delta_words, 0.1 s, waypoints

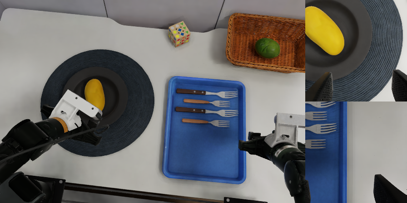R 287 765 161, 1 87 50, 100 2 -4, 59. L -177 762 209, 26 87 43, 85 0 -52, 59. Camera 956, 0 95 32, 100 0 0

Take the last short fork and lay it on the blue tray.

R right 2 up 2 near 4 ccw 1 tipright 1 open 1 L right 0 cw 1 open 2
